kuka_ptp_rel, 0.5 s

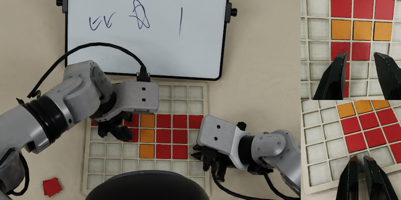R joints -25 -66 37 -13 33 24 39, 253 -102 14, 22 68 -70, 95 -30 1, 8. L joints -80 30 -73 23 -26 41 -62, 297 18 31, -13 -37 -92, -99 4 12, 33. Camera -4 7 864, 39 -3 -92, -4 -100 2

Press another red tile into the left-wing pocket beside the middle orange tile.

R: GRIP(8.1)
L: PTP_REL {A1 1.76, A2 -1.65, A3 -0.25, A4 0.11, A5 0.44, A6 0.12, A7 2.38}
L: GRIP(8.9)
